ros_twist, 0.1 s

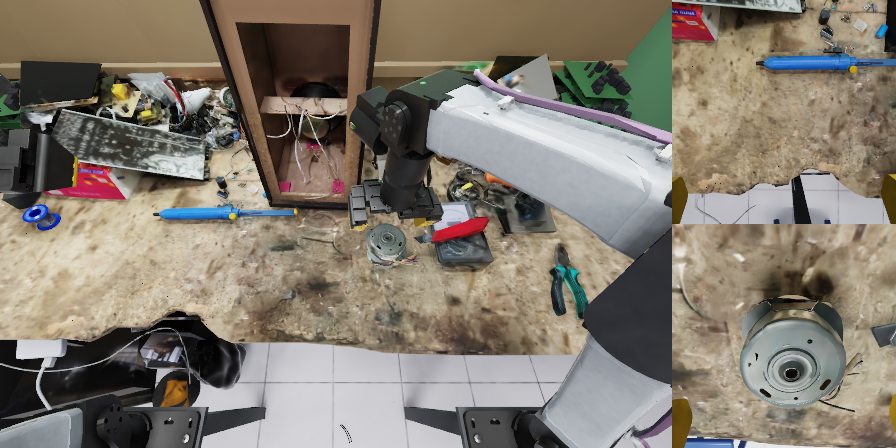R 324 -104 128, 3 0 -100, 7 -100 1, 93. L 276 361 309, 46 1 -89, 2 -100 -1, 93. Camera 52 -8 556, 53 0 -85, 0 -100 0

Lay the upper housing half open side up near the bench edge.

right_twist: {linear: {x: 0.002, y: 0.005, z: 0.002}, angular: {x: 0.00, y: 0.03, z: -0.02}}
right_gripper: {position: 0.093}
left_twist: {linear: {x: 0.000, y: 0.000, z: 0.000}, angular: {x: 0.00, y: 0.00, z: 0.00}}
left_gripper: {position: 0.093}
